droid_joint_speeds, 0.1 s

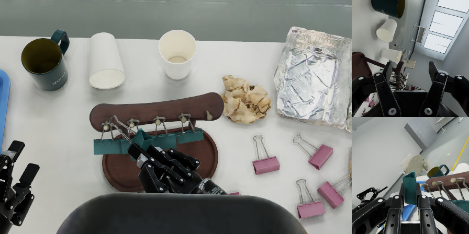R joints 18 -10 19 79 72 28 -9, 326 52 249, 65 76 -1, 56 -48 -67, 21. L joints 24 27 -66 -96 -132 7 22, 320 248 213, 92 -31 -23, 28 16 95, 67. Camera 48 -13 1149, 35 1 -94, 2 -100 0

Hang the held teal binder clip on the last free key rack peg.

[-0.28, -0.12, 0.26, 0.02, 0.53, 0.15, -0.43, 1.00, 0.01, -0.04, -0.03, 0.02, 0.03, 0.03, -0.01, 0.24]
